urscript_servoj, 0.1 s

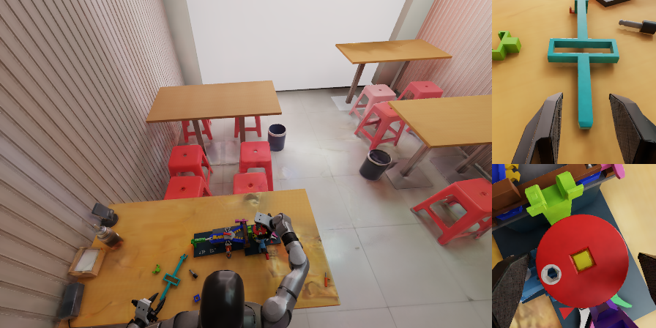R joints -84 -53 77 41 47 19 60, 381 -133 94, 22 53 -82, 94 -35 3, 82. L joints 22 83 -63 23 -103 -73 -48, 134 327 33, 82 -37 -43, -41 -91 0, 35. Camera -74 -67 1085, 67 -2 -74, -6 -100 -3
servoj([-1.4607, -0.9199, 1.3359, 0.7073, 0.8225, 0.3338, 1.0476]) # right
rq_move(2) # right
servoj([0.3828, 1.4517, -1.0965, 0.4092, -1.7897, -1.2669, -0.8386]) # left
rq_move(146) # left

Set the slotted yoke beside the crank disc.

servoj([-1.4718, -0.9482, 1.3345, 0.6965, 0.8247, 0.3362, 1.0707]) # right
rq_move(0) # right
rq_move(145) # left
